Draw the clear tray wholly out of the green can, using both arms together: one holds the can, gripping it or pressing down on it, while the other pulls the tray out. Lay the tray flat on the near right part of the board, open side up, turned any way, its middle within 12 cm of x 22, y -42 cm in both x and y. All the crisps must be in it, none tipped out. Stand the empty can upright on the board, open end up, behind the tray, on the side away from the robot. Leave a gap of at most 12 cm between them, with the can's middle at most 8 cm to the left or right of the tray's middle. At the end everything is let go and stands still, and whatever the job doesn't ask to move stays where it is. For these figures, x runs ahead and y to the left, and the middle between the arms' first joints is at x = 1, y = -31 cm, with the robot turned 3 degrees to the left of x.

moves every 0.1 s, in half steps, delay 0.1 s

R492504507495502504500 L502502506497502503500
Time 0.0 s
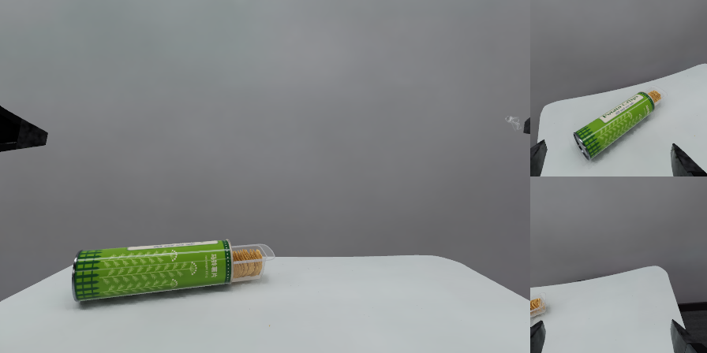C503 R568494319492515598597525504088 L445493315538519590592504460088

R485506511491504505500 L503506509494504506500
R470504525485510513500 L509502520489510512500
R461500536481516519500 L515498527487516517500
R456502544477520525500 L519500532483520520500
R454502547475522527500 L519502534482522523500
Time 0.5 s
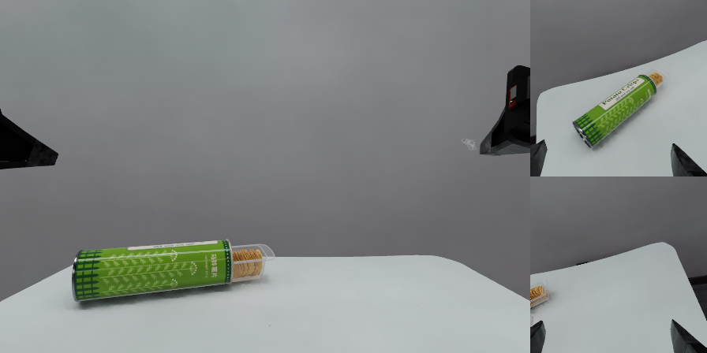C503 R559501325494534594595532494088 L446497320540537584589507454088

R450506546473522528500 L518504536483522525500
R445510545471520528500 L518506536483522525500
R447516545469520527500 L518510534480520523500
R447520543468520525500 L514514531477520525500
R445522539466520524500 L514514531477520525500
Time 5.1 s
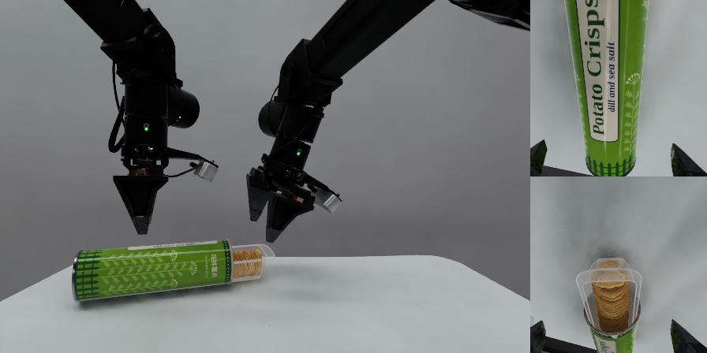C503 R497529368467594505528515405087 L458524357498600495533496406088

R487538504502500499495 L502550506
R491532505 L500540506
R491530505 L499536504
R492528503 L499532503
R494524502 L499528503
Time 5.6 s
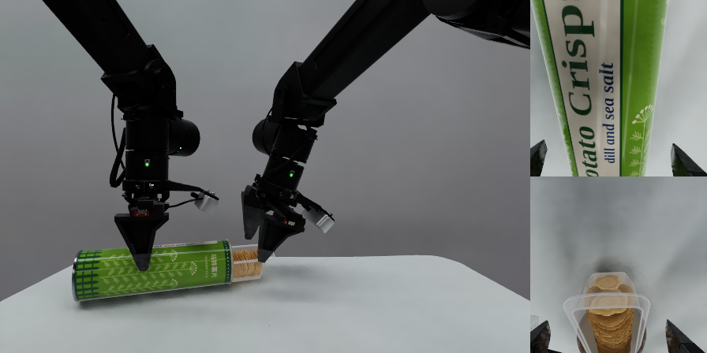C503 R495537369467594505528515405081 L458535357498600496533497406088

R494520502 L499522504
R496518501 L499518503
R496516501 L498516501
R497516503 L498518501
R497518503 L498520501
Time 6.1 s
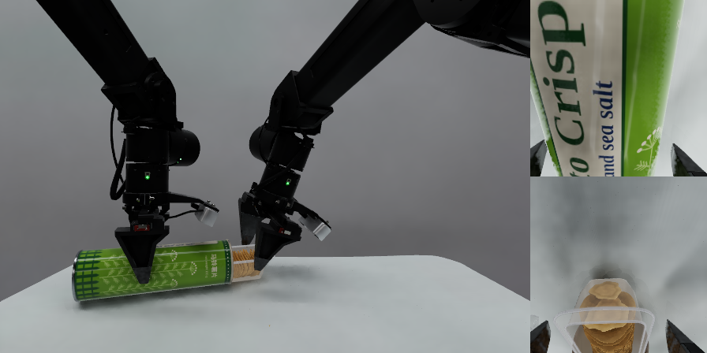C503 R494539369467594505528515405081 L458538357498600496533497406088

R497514503 L498516501
R497508503501500497492 L498510501502500499492
R499506503502500499492 L499506503502500499492
R501506502501500497484 L499502503500500500484
R500506500501500497484 L499500503500500500484
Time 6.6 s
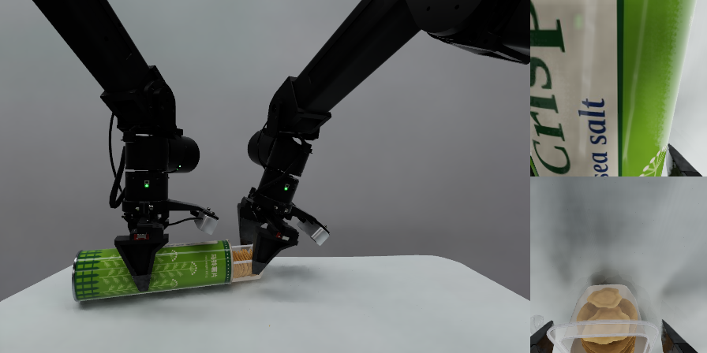C503 R493541369467594505528515405071 L458540357498600496533497405078

R501502502501500497484 L499502503500500500484
R500504500500500500484 L498502501500500500484
R500504500500500500484 L500502500500500500484
R500504500500500500484 L500502500500500500492
R500502500500500500492 L500502500500500500492
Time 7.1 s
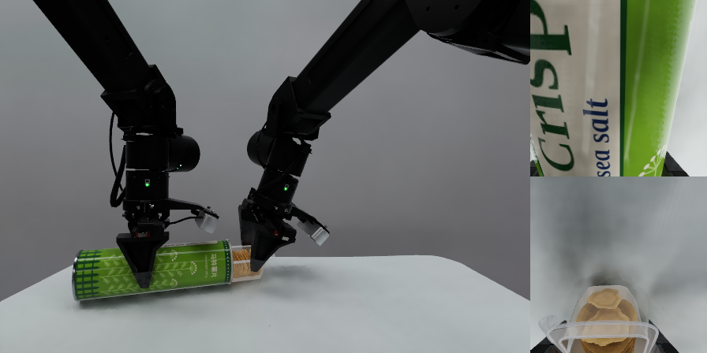C503 R493541369468594505528515405055 L458540357498600496532497405067

R500502500500500500492 L500502500500500500492
R500502500500500500492
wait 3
R519502506
R538502513
R561500518
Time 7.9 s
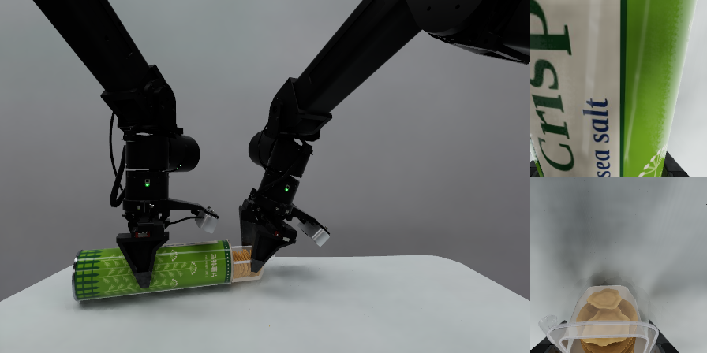C503 R493541369465594505528515405055 L458540357498600497532497405067

R587500526502500493490
R589498528501502491490
R588496526501502491490
R583496523502500493490
R574496520502500493490
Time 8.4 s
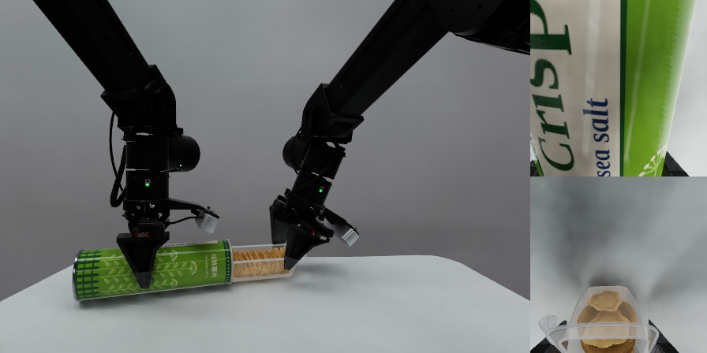C503 R507542373465593504528515405055 L458540357498600497533497405067

R579496522
R576496519
R571496519
R546494512
R530488507
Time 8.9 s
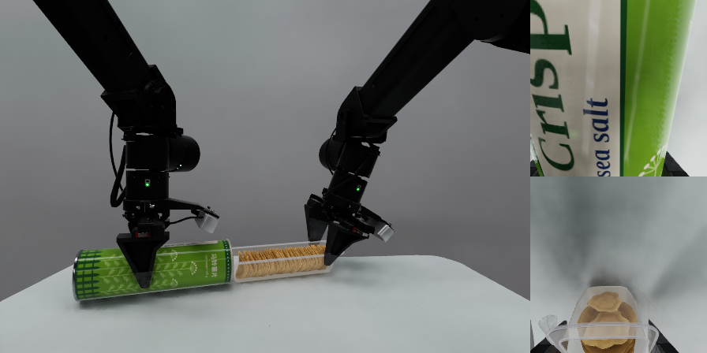C503 R524542379467594506527515405055 L458540357498600497533497405067

R523484505
R525482506
R525482506
R520482504
R511484501
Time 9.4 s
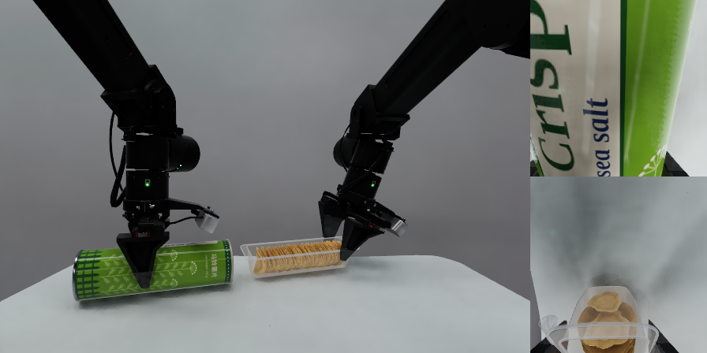C503 R531541381469595506527515405055 L458540357498600497533497405067

R504476501
R504468501
R504472501
R501482497
R499486498
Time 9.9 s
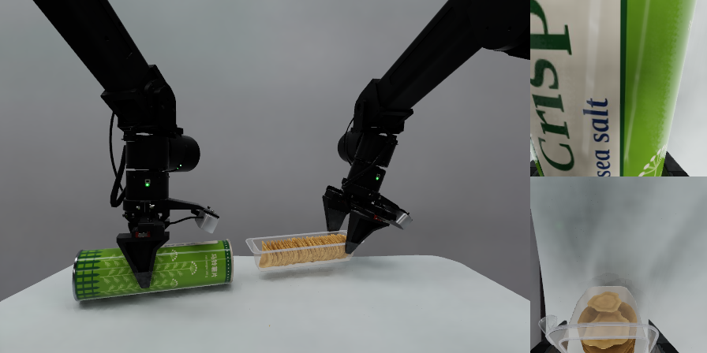C503 R532538381469595505528514405055 L458540357498600497533497405067

R497486499
R496486499
R496486499
R496488499
R496492499
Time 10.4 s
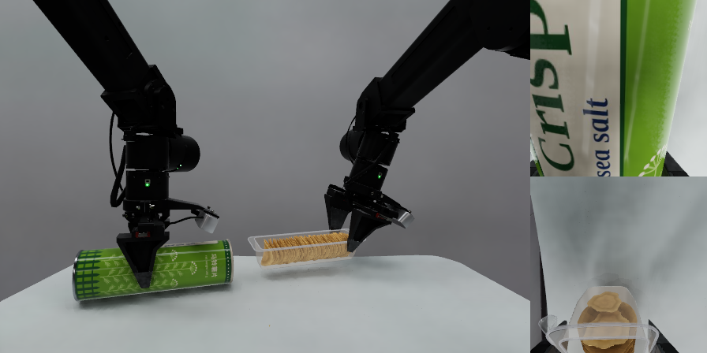C503 R533537381469595505528514405055 L458540357498600497533497405067

R497492499
R498494501
R498494501
hold
hold
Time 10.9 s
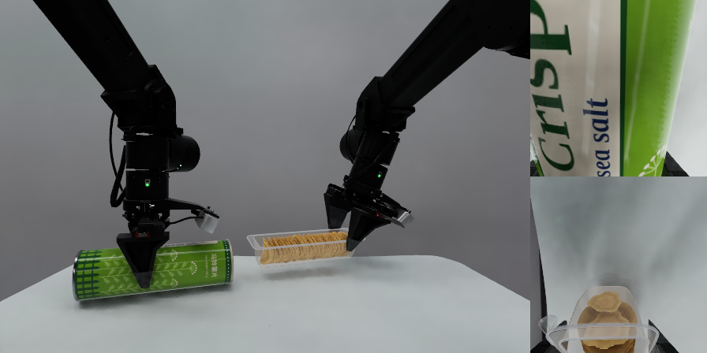C503 R532537381468594505528514405055 L458540357498600497533497405067

hold
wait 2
R502500487498502501490 L500486500503500495490
R503500472498504501490 L500472500503500491490
R505502450498508501490 L504446501506500479490
R505502439498512501490 L509422501508498472490
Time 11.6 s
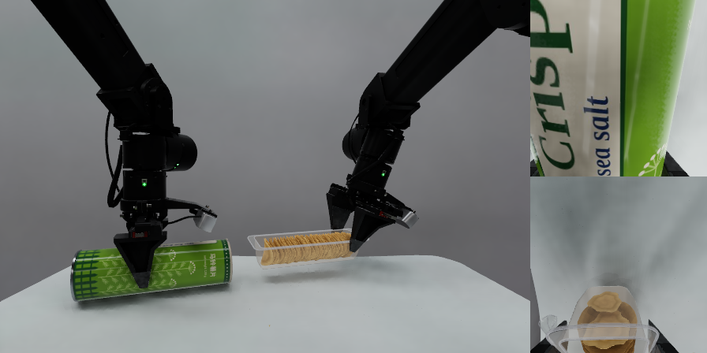C503 R533536375468595503526512404055 L457538356502600497532497405067

R503502451498510501490 L514424504510498473490
R503502451498512501490 L519438500510498473490
R505504439497512499490 L525446494509500470490
R507504437497512499490 L527444498508500468490
R507504439497512499490 L530444503512500467490
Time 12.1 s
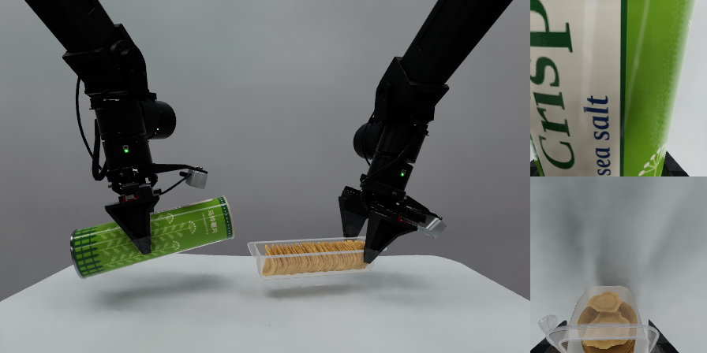C503 R534536359468595503518509402055 L460526357522597505533497406067

R510506436497514497490 L534448499512498465490
R510506440497514497490 L534452499510498467490
R509506438497514497490 L544454498512498465490
R510508436497514497490 L554456497513498464490
R511508437495512497490 L554458497512498465490
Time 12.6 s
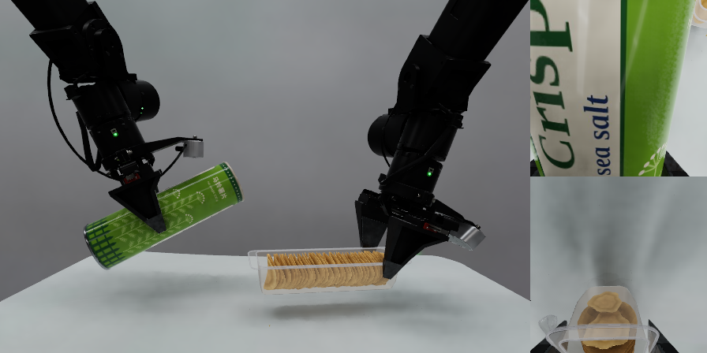C503 R535535344468595503510506401055 L465520356541591512534498406067

R509508438495512497490 L568460496512500465490
R510508434496514495490 L578464495513500462490
R508508436496512495490 L580466495511500463490
R511508437495514497490 L582464494511498463490
R514510434495514497490 L585464495513498462490
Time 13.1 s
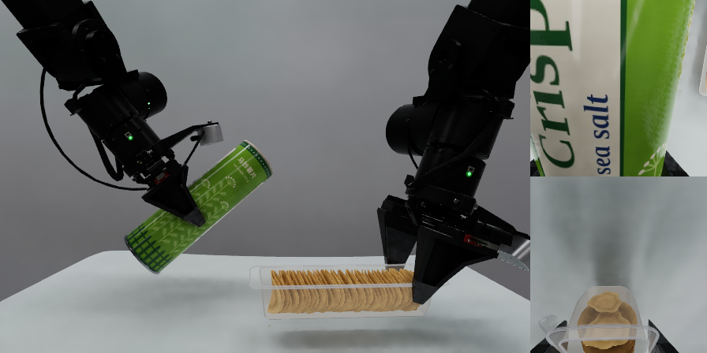C503 R537535328469595502502503400055 L479518354560578519534497406067

R511510437494514496490 L582464494513500464490
R508512447496510495490 L581462497513500462490
R509516457497510497490 L585464495513498462490
R509518463497508497490 L580466495512500465490
R508522479497506497490 L580472493511500463490
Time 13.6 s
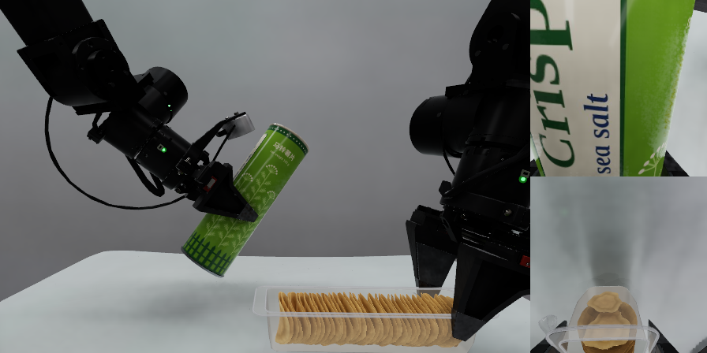C503 R538536314470595501494499400055 L496515351576560527535498406067

R505526490 L582474494512500460490
R505524496 L570476494512500465490
R505522496 L568482496515500461490
R504520499 L571492498517498455490
R506518498 L550490498512498467490
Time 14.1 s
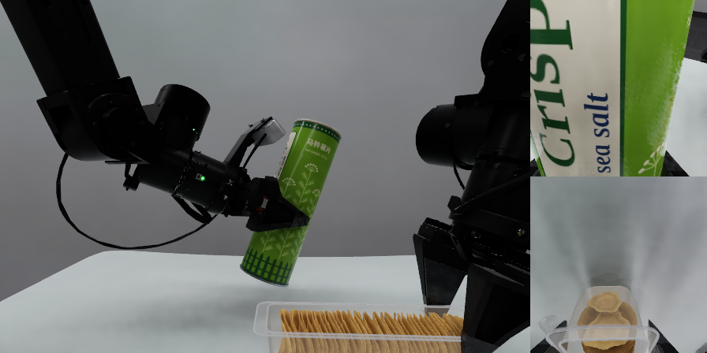C503 R538539312469595501493499400055 L512517349588537531535497406067

R506514498 L548486499512500467490
R506512498 L558490504516498459490
R505512496499502496529 L556508496515498461490
R505510496499502496529 L547504495512500467490
R507506496499502496520 L527494504510498478490
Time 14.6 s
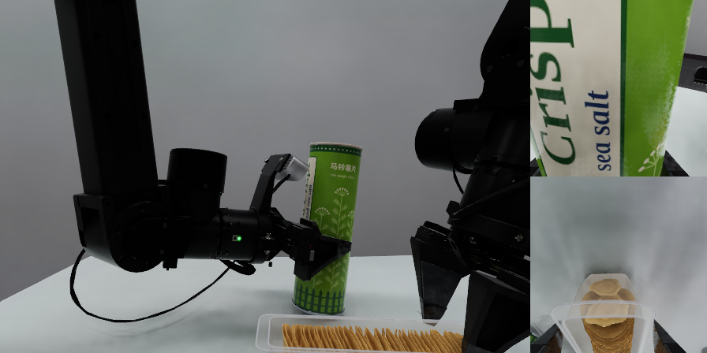C503 R538540312469595502492500400071 L523523347593512534535497406067

R509502497 L513500502504498488490
R516482497 L507498502
R522462495 L505498503
R527442498 L504498501
R532436494 L504498501
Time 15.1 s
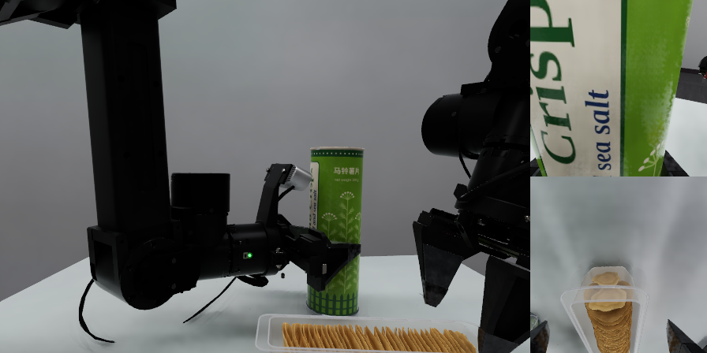C503 R540535312469595503491500400082 L525523348593503535535499407067

R529442493 L504498501
R526450489 L504498501
R524454490 L504498501
R520458491
R518466492
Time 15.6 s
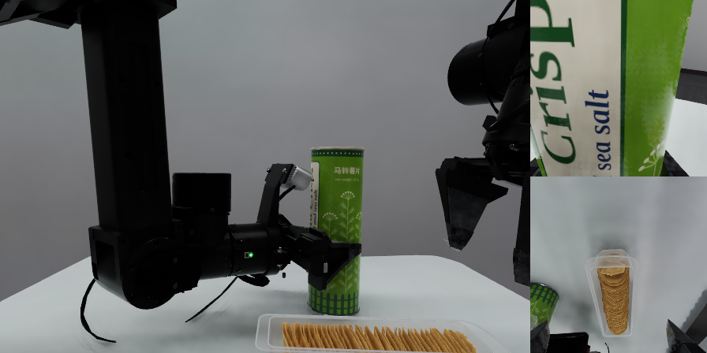C503 R545521312470595503491500400082 L526523348593503536536498407067

R515474493
R511482494
R508484497
R508486497
R508486497
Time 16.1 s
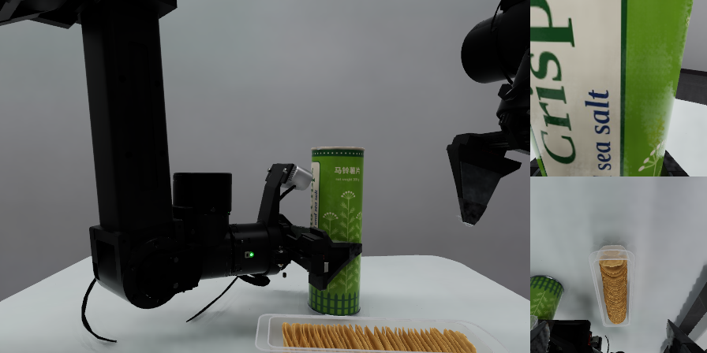C503 R548515312470595502491500400082 L526523348593503536536498407067

R508486497
R508486497
R508488497
R506494498
hold
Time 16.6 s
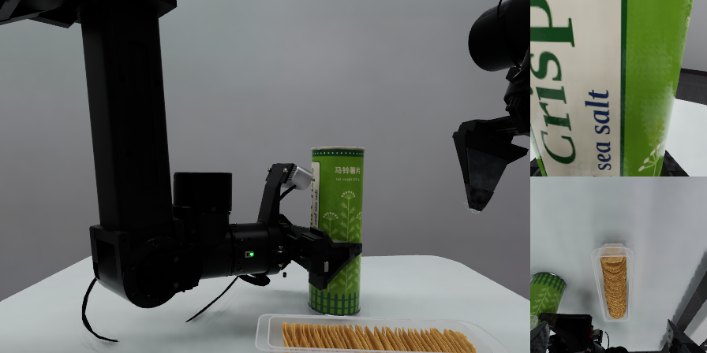C503 R549512312470595502491500400082 L526523348593503536536497407067

hold
hold
L499500498500502500521
L500500500500502500521
L496496499502500499515
